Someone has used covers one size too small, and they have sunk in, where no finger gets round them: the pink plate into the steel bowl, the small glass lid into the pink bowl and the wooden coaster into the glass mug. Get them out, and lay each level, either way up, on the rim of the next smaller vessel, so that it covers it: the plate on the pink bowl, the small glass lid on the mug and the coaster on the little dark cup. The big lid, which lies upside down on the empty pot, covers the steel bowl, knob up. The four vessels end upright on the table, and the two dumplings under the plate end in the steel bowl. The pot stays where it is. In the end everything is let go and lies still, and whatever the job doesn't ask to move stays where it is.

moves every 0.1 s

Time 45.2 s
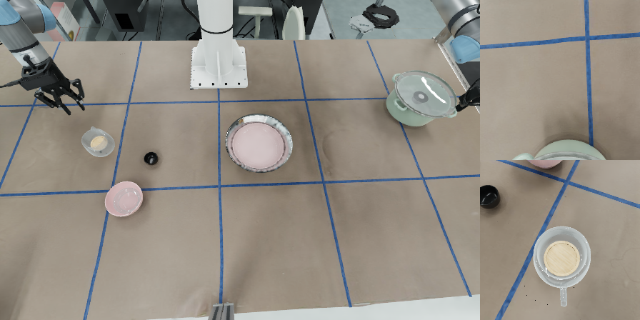C566 R360672371514595471410500456045 L696649363509599506400509501087

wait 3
R501506498499500499500
R503511497498500499500
R503514496497499498500
R505518495496499498500
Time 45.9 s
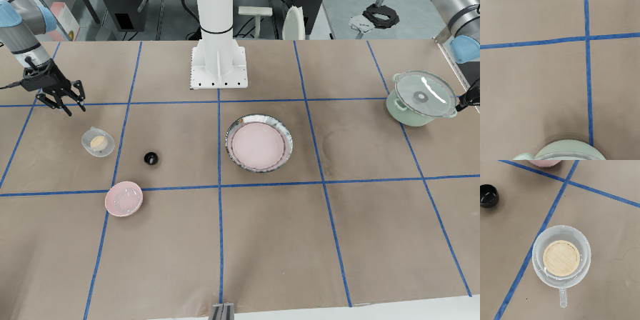C566 R359674371514594470410500456045 L696649363509599506400509501087

R506520494495498497500
R506519495495498497500
R506520495494498497500
R507520495494498497500
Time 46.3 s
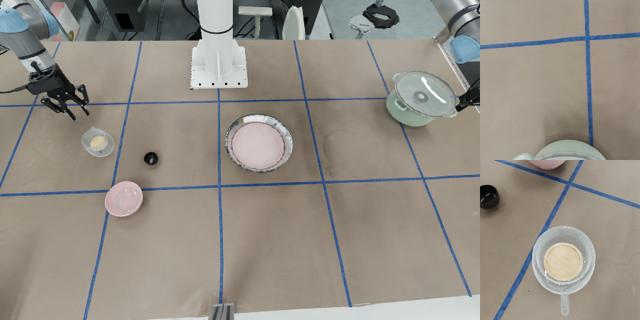C566 R361679370517593467411500455045 L696649363509599506400509501087

R506519495495499497500
R506519495495499497500
R506520494495499497500
R506518495495499497500
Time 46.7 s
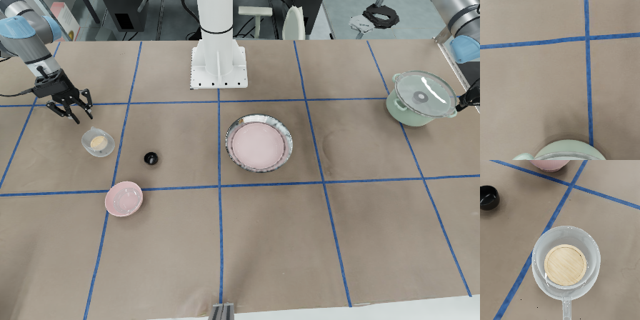C566 R362683369519591463411500454045 L696649363509599506400509501087

R506517495496499498500
R506516495497499498500
R505514495498499499500
R505513495
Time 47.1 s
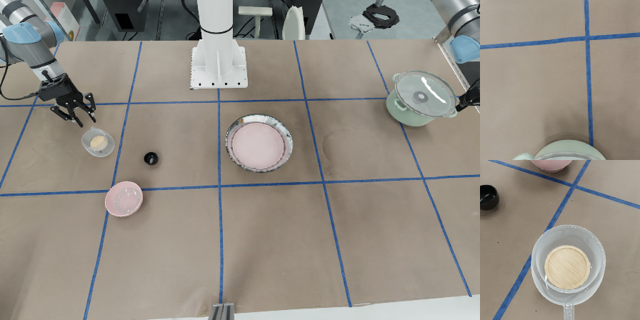C566 R363687368521589460412500453045 L696649363509599506400509501087

R505512495
R504511495499499499500
R504510495
R504510496
